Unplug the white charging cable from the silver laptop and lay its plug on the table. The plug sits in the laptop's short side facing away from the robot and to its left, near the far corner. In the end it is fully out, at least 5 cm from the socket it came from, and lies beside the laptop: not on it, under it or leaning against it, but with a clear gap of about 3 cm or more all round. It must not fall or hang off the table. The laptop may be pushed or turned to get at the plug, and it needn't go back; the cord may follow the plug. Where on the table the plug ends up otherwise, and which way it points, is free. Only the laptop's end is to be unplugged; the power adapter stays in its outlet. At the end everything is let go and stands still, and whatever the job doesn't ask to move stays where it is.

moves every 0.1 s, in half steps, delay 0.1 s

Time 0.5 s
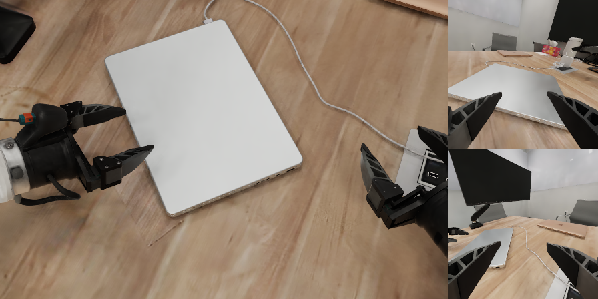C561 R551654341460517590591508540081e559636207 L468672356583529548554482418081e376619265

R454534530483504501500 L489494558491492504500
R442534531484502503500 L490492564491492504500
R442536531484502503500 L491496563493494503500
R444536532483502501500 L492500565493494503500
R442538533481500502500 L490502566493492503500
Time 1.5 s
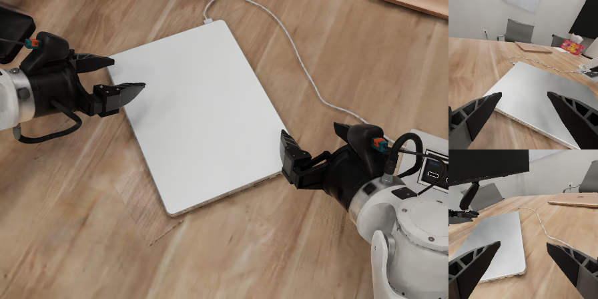C561 R528672354463542583593521531081e548637223 L461676383574543552565474429081e389622278

R474516516489502501500 L502502534496496502500
R473520517486502502500 L496512535495494502500
R464518518487500501500 L497510537495494502500
R474514516491502500500 L500508529495496502500
R482512513494502501500 L501504522
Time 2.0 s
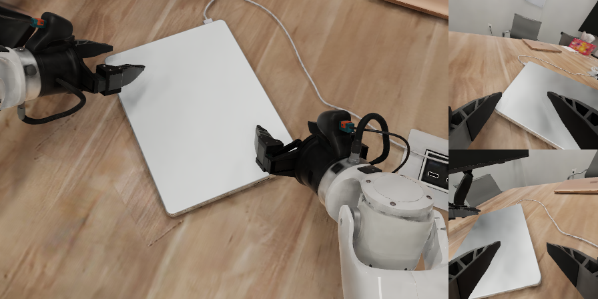C561 R521677359463550579593526527081e543636230 L460678391570547553569473433081e397621284

R484510509492500501500 L501504517496496502500
R488510508489500501500 L500506515495496502500
R486506508491502500500 L501506513495496502500
R486506508492502501500 L500504513496496502500
R485506507492500501500 L500504513496498502500
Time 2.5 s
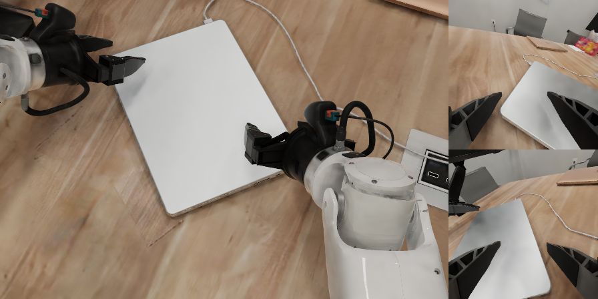C561 R518679360464555575593528524081e540634234 L459680395568551553571471436081e401620288

R490506507492502501500 L500506513495498502500
R494502505 L501502508
R497500503 L503498503
hold
hold
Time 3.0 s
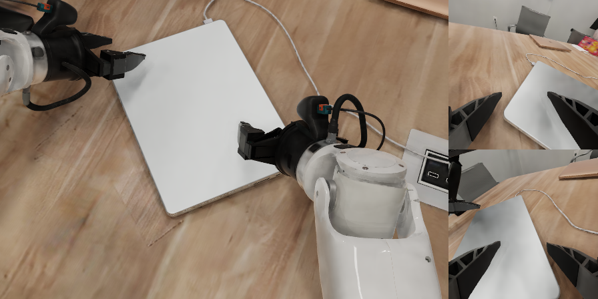C561 R515681361464558573593530522081e538633237 L459680397567553553573470438081e404619290

hold
R501514502 L512518503
R503530501 L525536506
R498530496 L524534500
R494520496 L517522494
R487510495 L508514490
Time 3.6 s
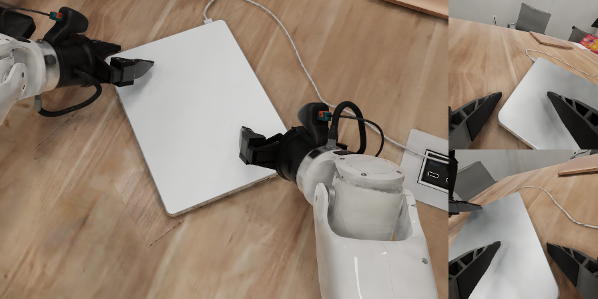C561 R516685362464558573593530521081e538633238 L462686398566553553573470438081e409620291

R483510492 L507510481
R485504487497496499500 L503508472498504501500
R489500481495492498500 L500508462498510501500
R487500477496490500500 L502508455496516500500
R487500475496492500500 L503508453496518500500
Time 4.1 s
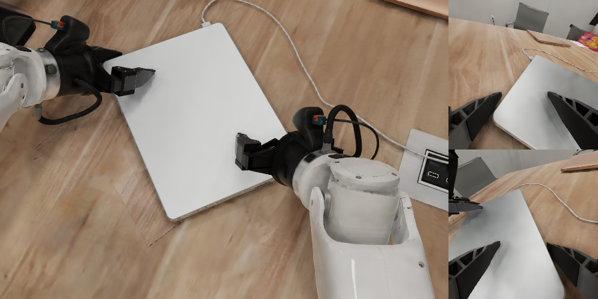C561 R515686359464560571593529523081e538634236 L462686394568553551571471436082e405621289

R488502473496492500500 L502508451496520502500
R487502471498492501500 L500508447496522502500
R487504466499494503500 L498506444495524502500
R486504465499494503500 L498506442493522503500
R485504458499494503500 L499502441486514504500
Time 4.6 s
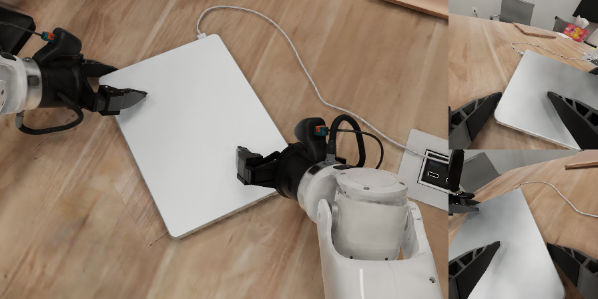C561 R515685353461562569592529526082e541636231 L461686383574555538560471426082e399620286

R486504454499492503500 L500500438483508506500
R487504447499492503500 L502496433479498507500
R487504442498492501500 L503494430476490509500
R489504437498492501500 L506494422473486508500
R490504434499490503500 L508496422470484507500
